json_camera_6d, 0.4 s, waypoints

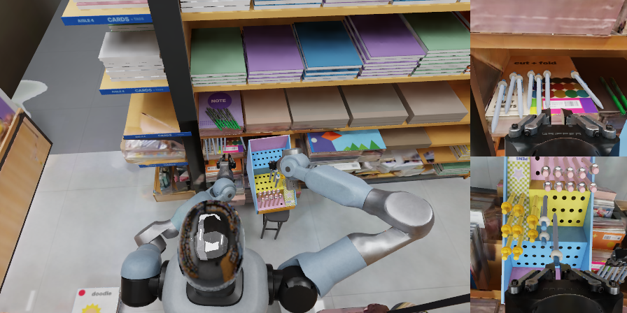R 169 31 1245, -12 -1 99, -98 16 -11, 9. L -42 -11 1448, 1 -51 86, 100 -1 -2, 17. Camera 1286, 0 -55 -83
{"right": {"position": [0.169, 0.031, 1.245], "rotation": [0.154, 0.988, 0.030, -0.981, 0.157, -0.113], "gripper": 0.009}, "left": {"position": [-0.042, -0.011, 1.448], "rotation": [-0.020, -0.860, -0.509, 1.000, -0.013, -0.017], "gripper": 0.017}}

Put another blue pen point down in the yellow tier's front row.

{"right": {"position": [0.169, 0.031, 1.245], "rotation": [0.155, 0.987, 0.030, -0.981, 0.157, -0.112], "gripper": 0.000}, "left": {"position": [-0.050, -0.039, 1.466], "rotation": [-0.045, -0.924, -0.380, 0.996, -0.068, 0.049], "gripper": 0.017}}
